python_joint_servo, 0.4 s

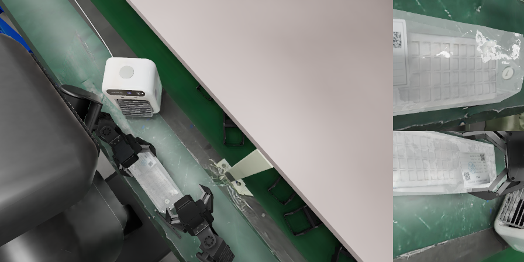R joints 46 -27 4 -133 25 11 67, 154 -109 119, 5 71 -70, 100 -6 0, 107. L joints 24 52 -46 -136 -17 37 -33, 105 54 66, 2 -61 -79, -100 -2 0, 91. Camera 191 -128 841, 17 21 -96, 78 -63 0
right.servo_j([0.795, -0.468, 0.068, -2.323, 0.440, 0.196, 1.168])
right.gripper.move(0.107)
left.servo_j([0.420, 0.899, -0.809, -2.375, -0.298, 0.648, -0.577])
left.gripper.move(0.091)

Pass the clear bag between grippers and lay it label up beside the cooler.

right.servo_j([0.817, -0.410, -0.058, -2.325, 0.386, 0.280, 1.136])
left.servo_j([0.572, 1.091, -0.691, -2.305, -0.179, 0.417, -0.448])
left.gripper.move(0.084)
